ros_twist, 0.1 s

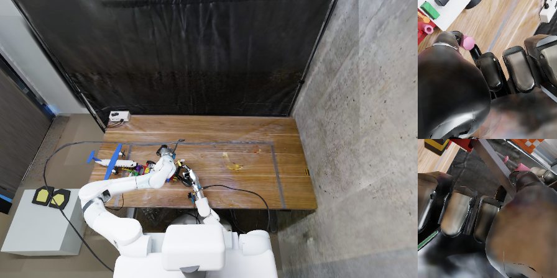R 472 135 149, 31 94 12, -95 31 6, 11, tips -24 -151 235, -24 -171 237, -7 -144 142, 13 -146 138, 32 -150 128. L 516 203 200, 2 47 -88, 100 1 2, 14, tips -30 157 229, -32 179 230, -12 152 144, 5 158 133, 24 162 123. Camera -106 -29 1373, 55 -2 -83, -2 -100 2

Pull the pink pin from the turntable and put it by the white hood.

right_twist: {linear: {x: 0.000, y: 0.000, z: 0.000}, angular: {x: 0.00, y: 0.00, z: 0.00}}
right_gripper: {position: 0.000}
right_thumb: {thumb_x: 0.000, thumb_y: 0.000, thumb_z: 0.000}
right_index: {index_x: 0.000, index_y: 0.000, index_z: 0.000}
right_middle: {middle_x: 0.000, middle_y: 0.000, middle_z: 0.000}
right_ring: {ring_x: 0.000, ring_y: 0.000, ring_z: 0.000}
right_little: {little_x: 0.000, little_y: 0.000, little_z: 0.000}
left_twist: {linear: {x: -0.005, y: -0.012, z: -0.035}, angular: {x: 0.02, y: 0.01, z: -0.04}}
left_gripper: {position: 0.000}
left_thumb: {thumb_x: 0.000, thumb_y: 0.000, thumb_z: 0.000}
left_index: {index_x: 0.000, index_y: 0.000, index_z: 0.000}
left_middle: {middle_x: 0.000, middle_y: 0.000, middle_z: 0.000}
left_ring: {ring_x: 0.000, ring_y: 0.000, ring_z: 0.000}
left_little: {little_x: 0.000, little_y: 0.000, little_z: 0.000}
